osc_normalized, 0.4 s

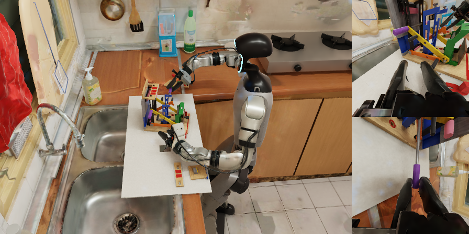R 366 -185 76, 61 46 -64, 71 3 70, 14. L 339 116 56, 66 -74 -13, -75 -65 -15, 27. Camera 143 1033 919, 12 -76 -64, -99 -16 0

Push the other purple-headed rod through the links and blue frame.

[-0.003, 0.026, 0.001, 0.000, 0.000, 0.000, 1.00, 0.000, 0.000, 0.000, 0.000, 0.000, 0.000, 0.25]
